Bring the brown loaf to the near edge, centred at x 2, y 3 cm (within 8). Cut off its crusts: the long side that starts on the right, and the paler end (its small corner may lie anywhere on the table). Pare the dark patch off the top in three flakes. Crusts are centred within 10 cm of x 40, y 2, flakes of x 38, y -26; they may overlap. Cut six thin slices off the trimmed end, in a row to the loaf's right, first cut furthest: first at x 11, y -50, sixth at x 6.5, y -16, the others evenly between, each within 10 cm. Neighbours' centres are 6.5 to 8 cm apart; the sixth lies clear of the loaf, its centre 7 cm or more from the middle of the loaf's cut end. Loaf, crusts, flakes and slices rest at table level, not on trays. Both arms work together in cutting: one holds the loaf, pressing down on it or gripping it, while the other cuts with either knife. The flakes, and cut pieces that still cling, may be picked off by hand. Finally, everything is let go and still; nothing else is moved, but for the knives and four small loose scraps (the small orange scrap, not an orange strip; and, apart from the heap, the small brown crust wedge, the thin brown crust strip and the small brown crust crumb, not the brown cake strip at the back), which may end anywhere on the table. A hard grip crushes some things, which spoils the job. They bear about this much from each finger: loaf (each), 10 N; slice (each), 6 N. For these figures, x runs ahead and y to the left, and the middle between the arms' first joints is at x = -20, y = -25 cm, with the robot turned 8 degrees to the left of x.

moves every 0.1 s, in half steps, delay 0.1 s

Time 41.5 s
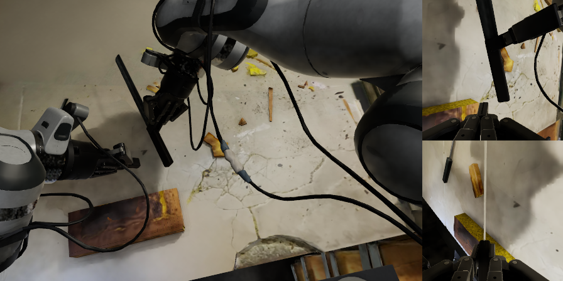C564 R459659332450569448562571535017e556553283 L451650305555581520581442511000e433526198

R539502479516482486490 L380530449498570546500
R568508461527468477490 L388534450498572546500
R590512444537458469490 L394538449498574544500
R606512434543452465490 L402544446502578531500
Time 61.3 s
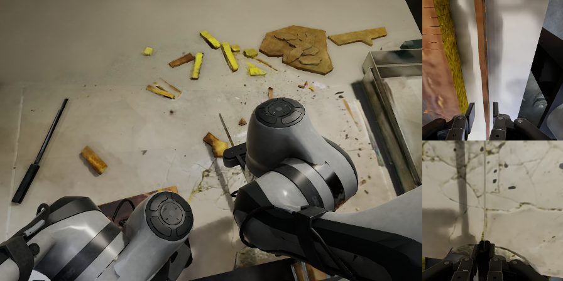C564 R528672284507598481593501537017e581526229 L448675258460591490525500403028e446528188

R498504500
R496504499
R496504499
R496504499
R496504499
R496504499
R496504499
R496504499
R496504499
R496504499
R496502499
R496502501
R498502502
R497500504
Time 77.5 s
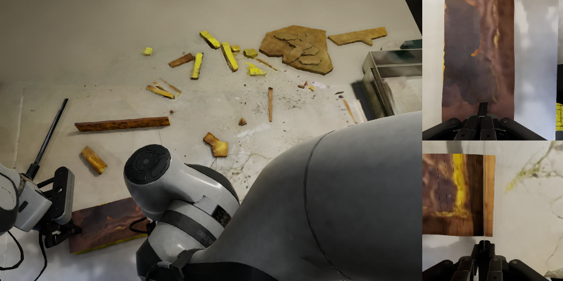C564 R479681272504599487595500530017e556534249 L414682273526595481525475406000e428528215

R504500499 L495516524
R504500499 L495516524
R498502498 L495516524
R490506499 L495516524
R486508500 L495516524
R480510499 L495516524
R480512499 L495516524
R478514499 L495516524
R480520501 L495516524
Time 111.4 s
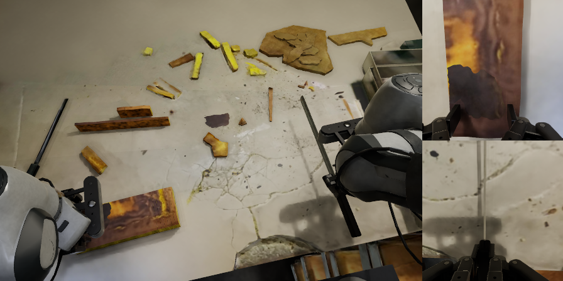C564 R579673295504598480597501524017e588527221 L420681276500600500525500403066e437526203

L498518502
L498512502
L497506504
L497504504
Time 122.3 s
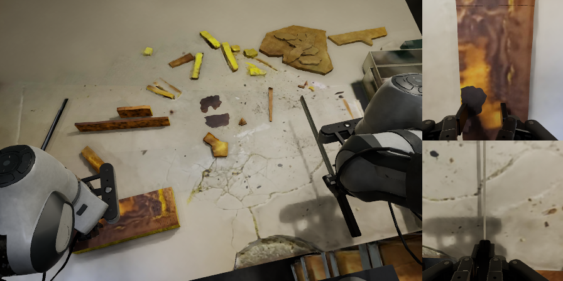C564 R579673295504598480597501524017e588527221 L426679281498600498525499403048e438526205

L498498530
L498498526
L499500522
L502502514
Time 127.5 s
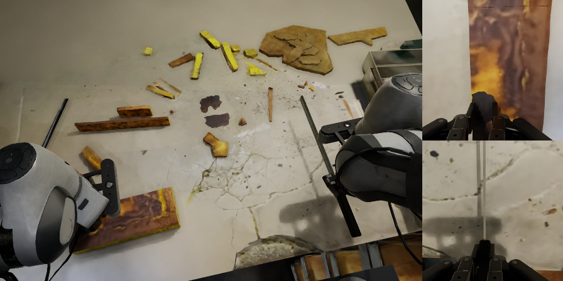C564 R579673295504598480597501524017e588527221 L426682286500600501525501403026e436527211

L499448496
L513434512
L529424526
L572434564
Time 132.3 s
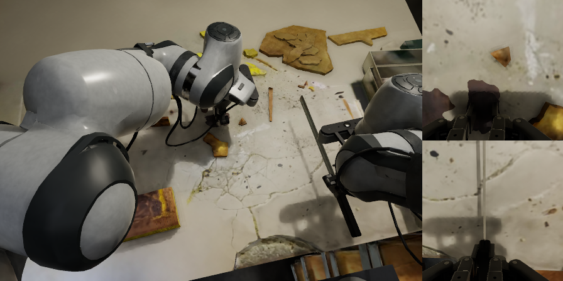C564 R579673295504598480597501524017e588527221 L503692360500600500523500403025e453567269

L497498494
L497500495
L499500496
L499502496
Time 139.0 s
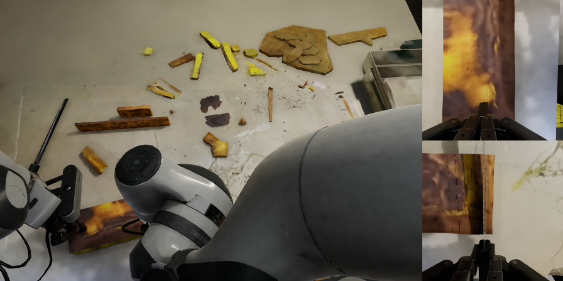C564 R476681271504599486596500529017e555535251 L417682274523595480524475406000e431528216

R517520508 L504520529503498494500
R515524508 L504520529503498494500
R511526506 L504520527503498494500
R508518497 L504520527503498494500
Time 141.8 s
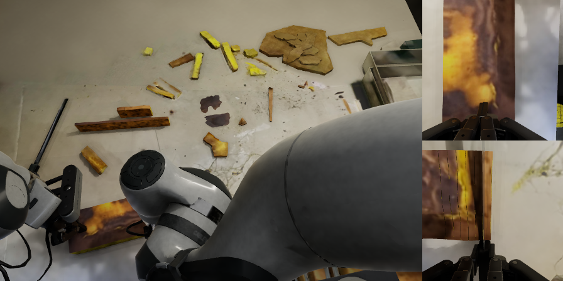C564 R477685271505599487596500529017e554536253 L417682274523595480524475406000e431528216

L504520527503498494500
L504520527503498494500
R498510498495502509490 L504520527503498494500
R495518495489500519490 L504520527503498494500
R495522493483500534490 L504520527503498494500
R499526494480498546490 L504520527503498494500
R501524496484498542490 L504520527503498494500
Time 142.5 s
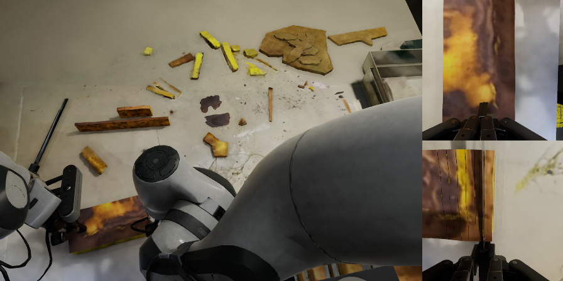C564 R477686271496598481596509528017e555536254 L417682274523595480524475406000e431528216

R503522496489498533490 L504520527503498494500
R497522494494498517490 L504520527503498494500
R491522493495498509490 L504520527503498494500
R485524492499500492490 L504520527503498494500
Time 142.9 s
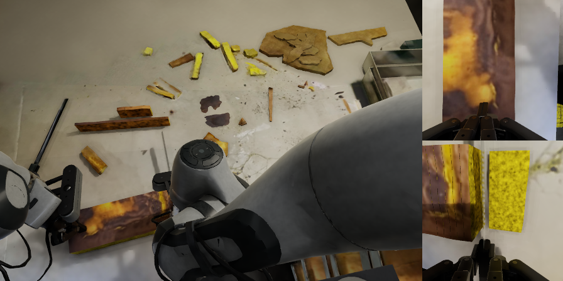C564 R479688271483596476593523528017e558535256 L417682274523595480524475406000e431528216

R485526492501500480490 L504520527503498494500
R483526494501500476490 L504520527503498494500
R478524495501500478490 L504520527503498494500
R478528499500500486490 L504520527503498494500
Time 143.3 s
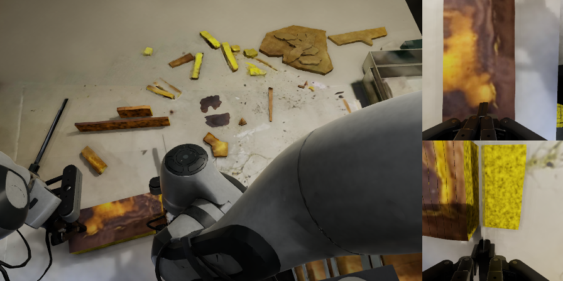C564 R480689270493597478595514529017e556536255 L417682274523595480524475406000e431528216

R482534502499500490490 L504520527503498494500
R483538504497500492490 L504520527503498494500
R486540502497500492490 L504520527503498494500
R485528504497500494490 L504520527503498494500
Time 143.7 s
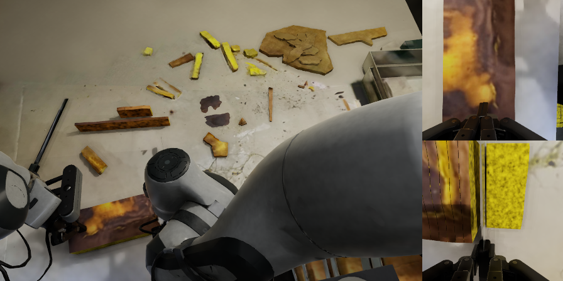C564 R479690269498598480596507529017e553537255 L417682274523595480524475406000e431528216

R487514506 L504520527503498494500
R491506507496500499490 L504520527503498494500
R497500510495500503490 L504520527503498494500
R505500511492500511490 L504520527503498494500
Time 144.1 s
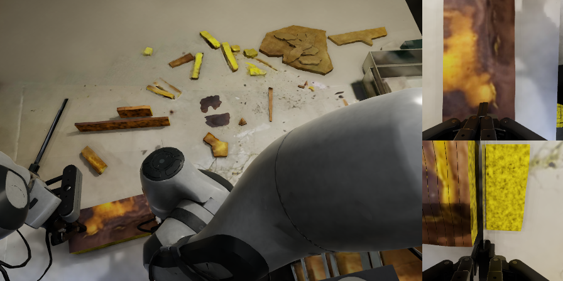C564 R479690270500598479596506528017e553537256 L417682274523595480524475406000e431528216

R515500512492500517490 L504520527503498494500
R523500511489500523490 L504520527503498494500
R531500510490500527490 L504520527503498494500
R539498513496508516490 L504520527503498494500
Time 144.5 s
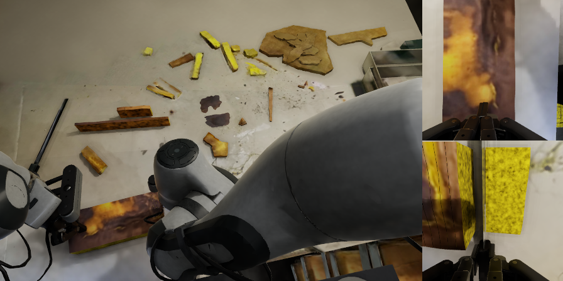C564 R481690271493596474595515527017e555537257 L417682274523595480524475406000e431528216

R542494518502514502490 L504520527503498494500
R562492519502512498490 L504520527503498494500
R580492519502510498490 L504520527503498494500
R598492521502506500490 L504520527503498494500
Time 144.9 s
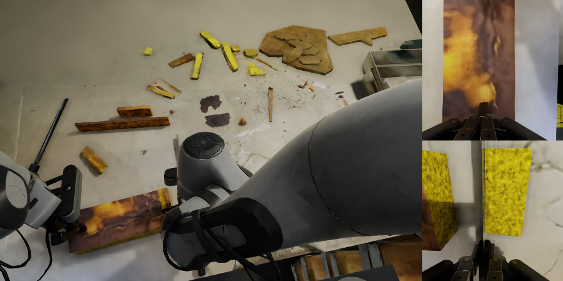C564 R488690274491596474596515523017e559535257 L417682274523595480524475406000e431528216

R610494523 L504520527503498494500
R610494523 L504520527503498494500
R608494521502500500490 L504520527503498494500
R604494518 L504520527503498494500
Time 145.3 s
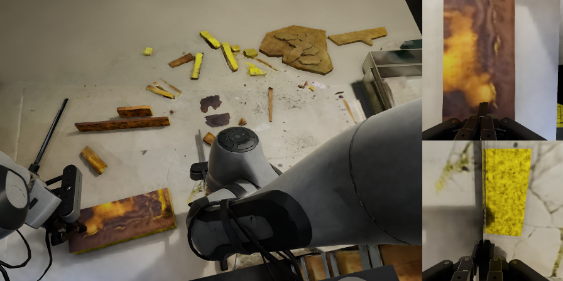C564 R504690277492596475597513520017e564532252 L417682274523595480524475406000e431528216

R603492516 L504520527503498494500
R601492516 L504520527503498494500
R601492518502498502490 L504520527503498494500
R601492518 L504520527503498494500
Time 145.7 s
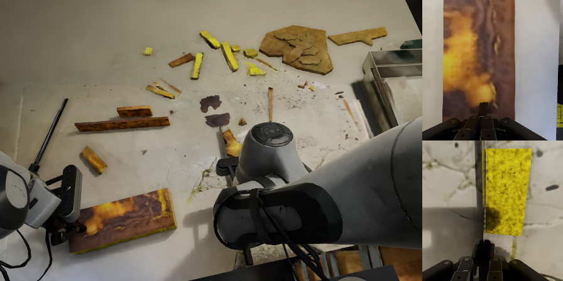C564 R519690280494597475597512520017e568530248 L417682274523595480524475406000e431528216

R601492518 L504520527503498494500
R601494518500498502490 L504520527503498494500
R601494518 L504520527503498494500
R602494520502496500490 L504520527503498494500
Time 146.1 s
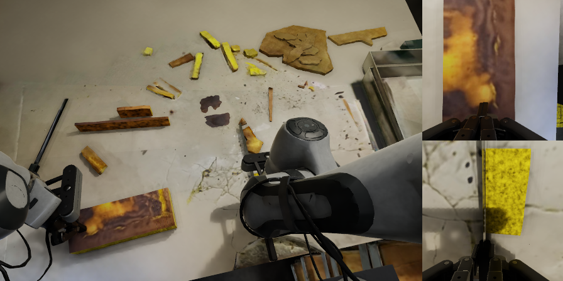C564 R534690283494597475598511519017e572528244 L417682274523595480524475406000e431528216

R604494520 L504520527503498494500
R606494521 L504520527503498494500
R606494519502494498490 L504520527503498494500
R606494521 L504520527503498494500
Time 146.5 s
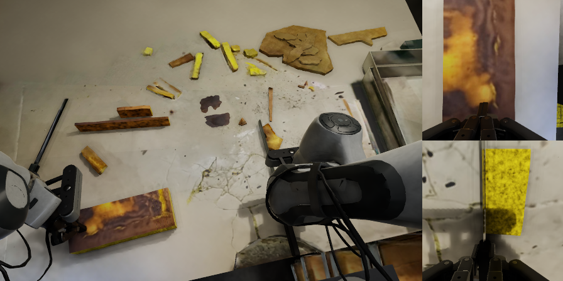C564 R549690286495597476598510519017e576528243 L417682274523595480524475406000e431528216

R604494520 L504520527503498494500
R591494516 L504520527503498494500
R577496514502494500490 L504520527503498494500
R557498510502494498490 L504520527503498494500
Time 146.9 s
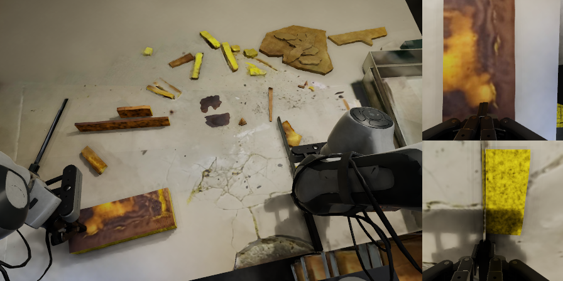C564 R565690289496597476598509519017e579527242 L417682274523595480524475406000e431528216

R545500508503494496490 L504520527503498494500
R529500506502494498490 L504520527503498494500
R520500505 L504520527503498494500
R512498504 L504520527503498494500
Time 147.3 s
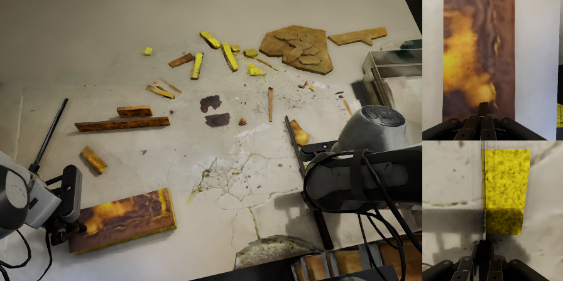C564 R569690289497597476598508519017e581527242 L417682274523595480524475406000e431528216

R510498503 L504520527503498494500
R510498503 L504520527503498494500
R510498503 L504520527503498494500
R508498503 L504520527503498494500
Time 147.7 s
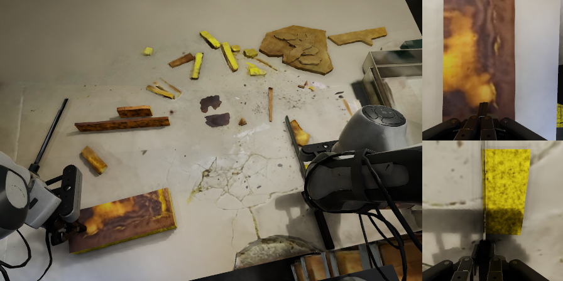C564 R570690289497597476598507520017e581527242 L417682274523595480524475406000e431528216

R506498503 L504520527503498494500
L504520527503498494500
L504520527503498494500
L504520527503498494500
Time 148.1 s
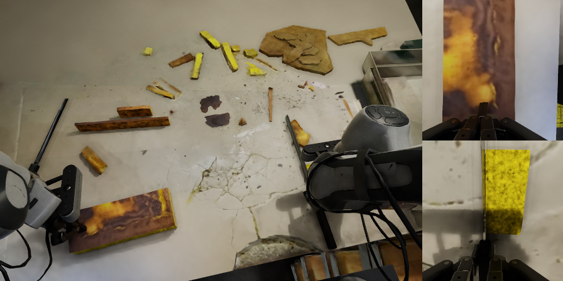C564 R571690290497597476597508521017e581527242 L417682274523595480524475406000e431528216

L504520527503498494500
L504520527503498494500
L504520527503498494500
R490484499 L504520527503498494500
R482466498 L504520527503498494500
R449456489500500498490 L504520527503498494500
R416450480502498498490 L504520527503498494500
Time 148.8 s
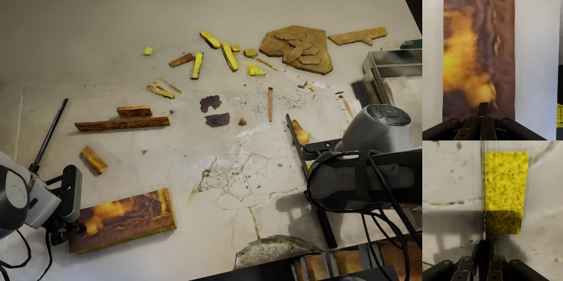C564 R571689290498597477597508522017e581527239 L417682274523595480524475406000e431528216

R365452471 L504520527503498494500
R326456460504502499490 L504520527503498494500
R305462453502502498490 L504520527503498494500
R295464452502502498490 L504520527503498494500
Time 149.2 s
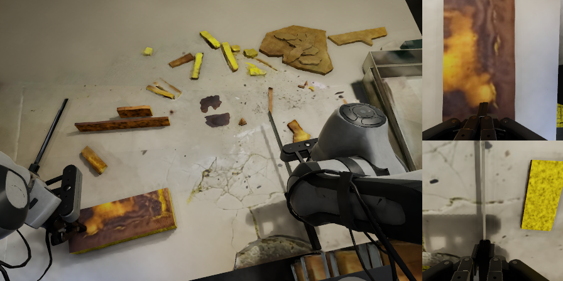C564 R551682287501598481597504526017e578526229 L417682274523595480524475406000e431528216

R290464455500502500490 L504520527503498494500
R288466455498504500490 L504520527503498494500
R284470452494504501490 L504520527503498494500
R281476448492504501490 L504520527503498494500
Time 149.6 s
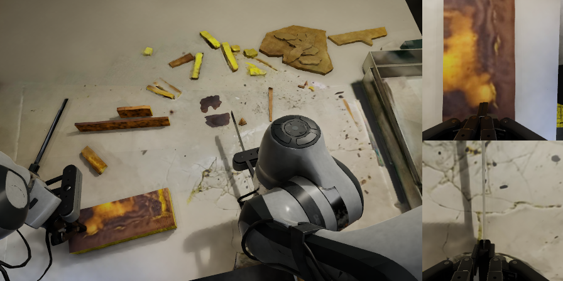C564 R524675282503599488596500528017e575527226 L417682274523595480524475406000e431528216

R285484449490502501490 L504520527503498494500
R291490449488502498490 L504520527503498494500
R311504452488502498490 L504520527503498494500
R331516455486504498490 L504520527503498494500
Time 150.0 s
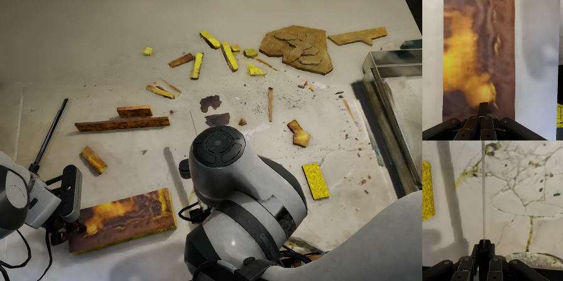C564 R497670278504600492595499530017e570528232 L417682274523595480524475406000e431528216

R361536457486504498490 L504520527503498494500
R383550458486506500490 L504520527503498494500
R406554461488506500490 L504520527503498494500
R420552467490506501490 L504520527503498494500
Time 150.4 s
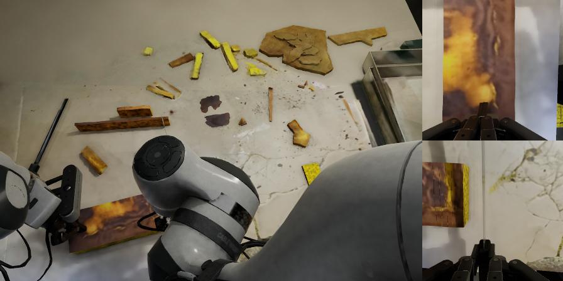C564 R484673275505600491595498531017e564530243 L417682274523595480524475406000e431528216

R437546473490506501490 L504520527503498494500
R451540477490508501490 L504520527503498494500
R458536480492508501490 L504520527503498494500
R464534481492506501490 L504520527503498494500
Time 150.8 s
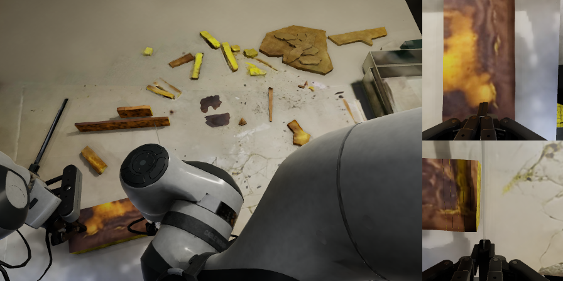C564 R480677273505599490595499531017e560532250 L417682274523595480524475406000e431528216

R464530481492506501490 L504520527503498494500
R466524479492506501490 L504520527503498494500
R466520481492506501490 L504520527503498494500
R466518481494506501490 L504520527503498494500
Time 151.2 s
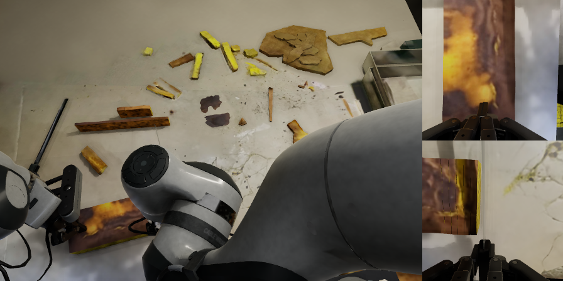C564 R479679273505599490595499531017e559533251 L417682274523595480524475406000e431528216

R466518481494506501490 L504520527503498494500
R466518479494506501490 L504520527503498494500
R472518480492506499490 L504520527503498494500
R482518485494504499490 L504520527503498494500
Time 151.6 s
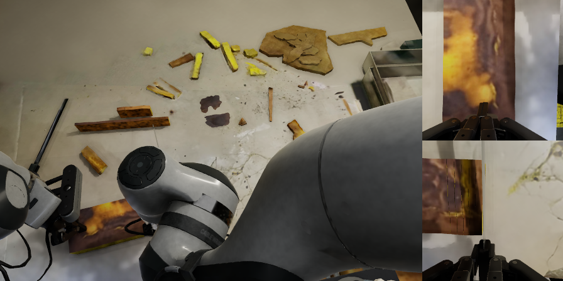C564 R477679272504599489595500530017e558534252 L417682274523595480524475406000e431528216

R491514493 L504520527503498494500
R498508498 L504520527503498494500
R500506498 L504520527503498494500
R500506498 L504520527503498494500
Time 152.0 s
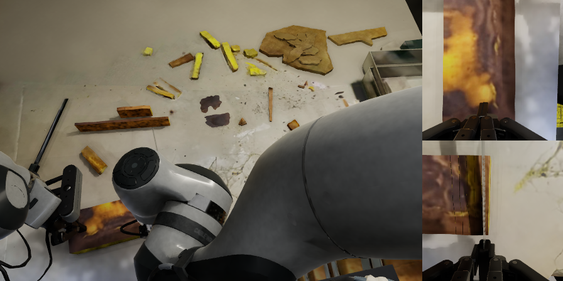C564 R475681271504599487596500528017e557535254 L417682274523595480524475406000e431528216

R500506498 L504520527503498494500
R494508497 L504520527503498494500
R488510496498502500490 L504520527503498494500
R482512496 L504520527503498494500
R479514493 L504520527503498494500
R479516493 L504520527503498494500
R477518493 L504520527503498494500
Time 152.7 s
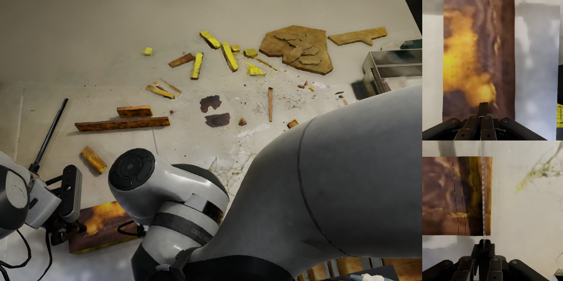C564 R474681271505599488596498527017e556536255 L417682274523595480524475406000e431528216

R479520493 L504520527503498494500
R479522493 L504520527503498494500
R480526495 L504520527503498494500
R482530496497500506490 L504520527503498494500
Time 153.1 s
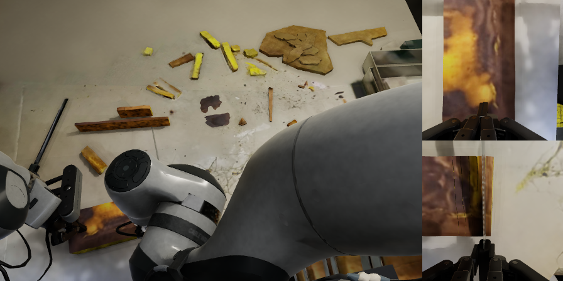C564 R474681271506599488596497527017e555536255 L417682274523595480524475406000e431528216

R487528494497500506490 L504520527503498494500
R493520491497500506490 L504520527503498494500
R493510491 L506520527503498494500
R493502491 L506520527503498494500
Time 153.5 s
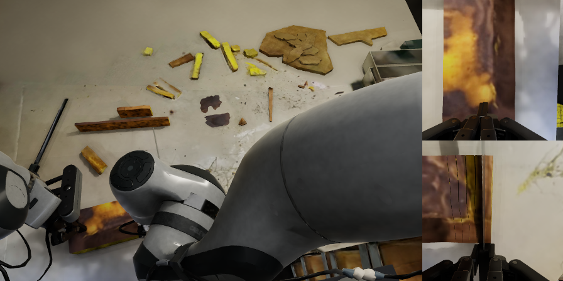C564 R474685271505599487597498526017e554538258 L417682274523595480524475406000e431528216

R493498491 L504520527503498494500
R493498491 L504520527503498494500
R493498491 L504520527503498494500
R495498491 L506520527503498494500
R495498491 L506520527503498494500
R495498491 L506520527503498494500
R495506489494498513490 L504520527503498494500
R495514489489498523490 L506520527503498494500
R498518488483496536490 L506520527503498494500
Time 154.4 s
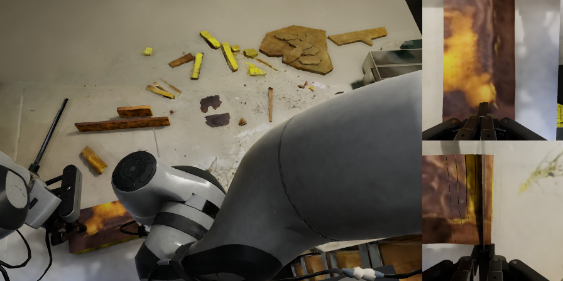C564 R474686271502599486597502526017e555538259 L417682274523595480524475406000e431528216

R500516486480496546490 L506520527503498494500
R504514488482498540490 L506520527503498494500
R504514486486498532490 L506520527503498494500
R504514484490498517490 L506520527503498494500
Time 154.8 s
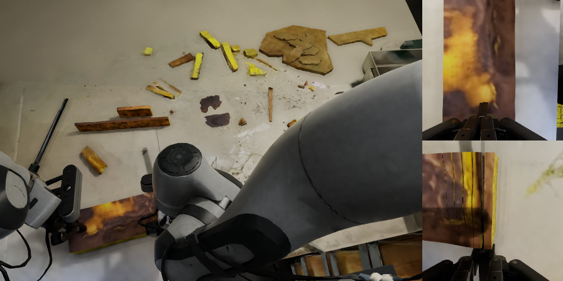C564 R474688271483596479594522526017e558538263 L417682274523595481524475406000e431528216

R502518482493498507490 L506520527503498494500
R503518480495498489490 L506520527503498494500
R503516480499498476490 L506520527503498494500
R502512482502498472490 L506520527503498494500
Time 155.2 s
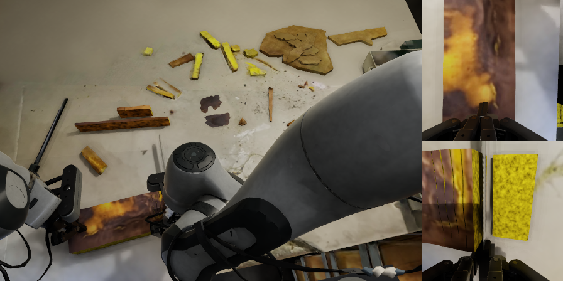C564 R474690270483596477594523525018e559540266 L417682274523595481524475406000e431528216

R500508488502498472490 L506520527503498494500
R503508492503498480490 L506520527503498494500
R505512493500498484490 L506520527503498494500
R505516493500500488490 L506520527503498494500
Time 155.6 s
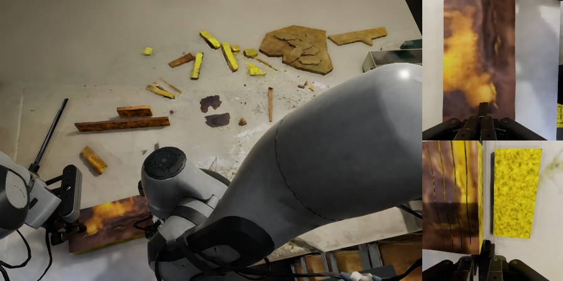C564 R474691269495598479596510526017e553540263 L417682274523595481524475406000e431528216

R505522493500500488490 L506520527503498494500
R507512495499500492490 L506520527503498494500
R506502497499500494490 L506520527503498494500
R512496500496500497490 L506520527503498494500
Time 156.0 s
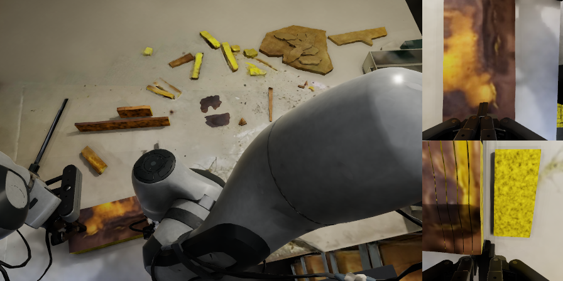C564 R474692269498598480596507526017e552540262 L417682274523595481524475406000e431528216

R516492502494500501490 L506520527503498494500
R526492504493500509490 L506520527503498494500
R534490505490498515490 L506520527503498494500
R543490508489498521490 L506520527503498494500
R551490509491500523490 L506520527503498494500
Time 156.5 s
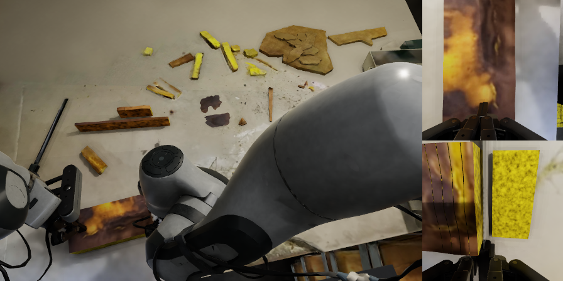C564 R475691270493597476596514526017e555540264 L417682274523595481524475406000e431528216

R565490513494504511490 L506520527503498494500
R575488514498510500490 L506520527503498494500
R589486516501510492490 L506520527503498494500
R605486516503508490490 L506520527503498494500
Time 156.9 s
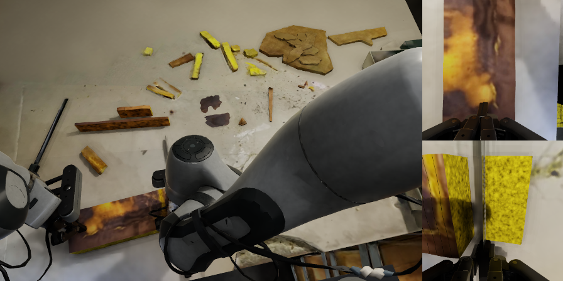C564 R479691273486596474595520522017e559539266 L417682274523595481524475406000e431528216

R627486517503504490490 L506520527503498494500
R645486518503500490490 L506520527503498494500
R653486517503498490490 L506520527503498494500
R653484515503498490490 L506520527503498494500
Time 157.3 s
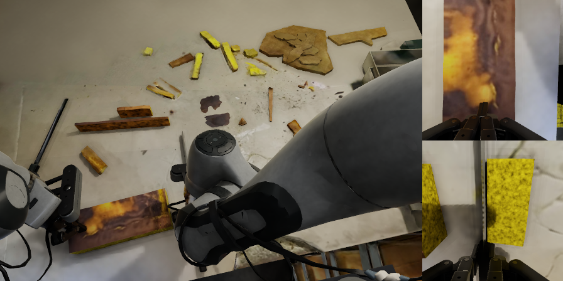C564 R490691277488596475596518520017e563536263 L417682274523595481524475406000e431528216

R650484510501498490490 L506520527503498494500
R648484510501498490490 L506520527503498494500
R644484510503498492490 L506520527503498494500
R642484509503500492490 L506520527503498494500
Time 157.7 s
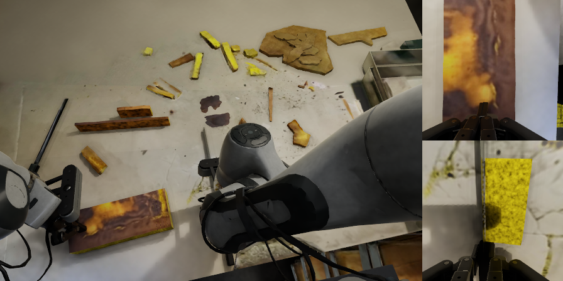C564 R507692280490596475597515520017e568533257 L417682274523595481524475406000e431528216

R642484509503500492490 L506520527503498494500
R642484509503500492490 L506520527503498494500
R642484509501500492490 L506520527503498494500
R638484509501500494490 L506520527503498494500
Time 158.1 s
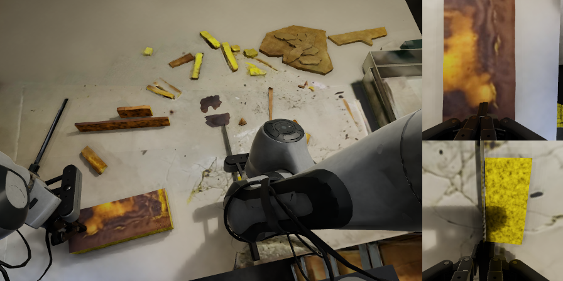C564 R526692283493597476597513520017e571530250 L417682274523595481524475406000e431528216

R636484508501500494490 L506520527503498494500
R632484506 L506520527503498494500
R617484502501498494490 L506520527503498494500
R603484498501498494490 L506520527503498494500
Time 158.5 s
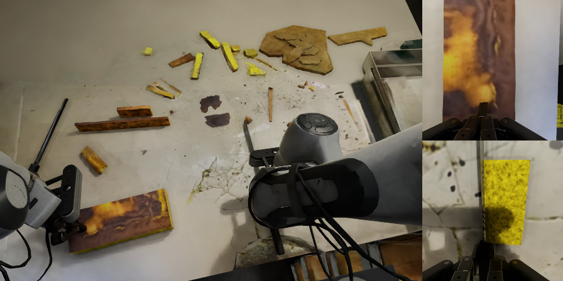C564 R539692286493597476597511520017e573529247 L417682274523595481524475406000e431528216

R586486494501496492490 L506520527503498494500
R574488492503496492490 L506520527503498494500
R558488488501496492490 L506520527503498494500
R548488486501496494490 L506520527503498494500
